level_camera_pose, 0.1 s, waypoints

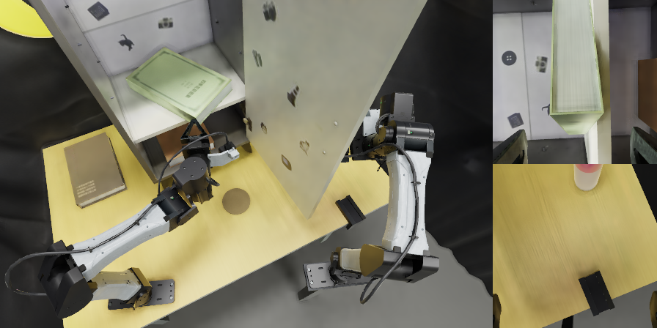R 297 669 425, -5 89 45, 100 2 7, 98. L -143 619 455, -13 1 99, -2 100 -1, 68. Camera 971, -1 87 50, 100 2 0
R574667356495589545600502507098 L464655364487501599498600499068

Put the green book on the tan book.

L464655366478501598498600499066
